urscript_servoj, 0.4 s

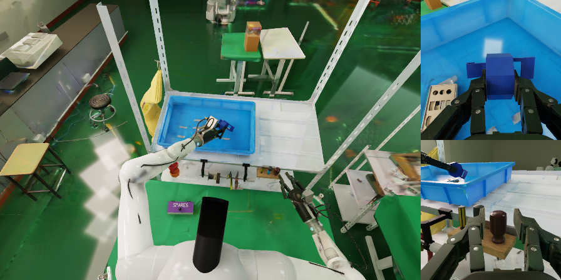R joints 29 -24 -49 51 44 -79 -61, 477 -380 325, 90 41 14, 41 -91 4, 37. L joints -132 75 124 -61 0 -3 -19, 761 -59 376, 77 -55 -33, -60 -79 -7, 31. Camera -117 1 1281, 65 1 -76, 4 -100 3
servoj([0.5144, -0.4258, -0.8607, 0.8900, 0.7707, -1.3853, -1.0584]) # right
rq_move(155) # right
servoj([-2.3048, 1.3045, 2.1590, -1.0598, -0.0021, -0.0490, -0.3394]) # left
rq_move(173) # left

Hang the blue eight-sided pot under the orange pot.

rq_move(153) # right
servoj([-2.6247, 1.1815, 2.3568, -0.9115, 0.1486, 0.6608, -0.2055]) # left
rq_move(255) # left
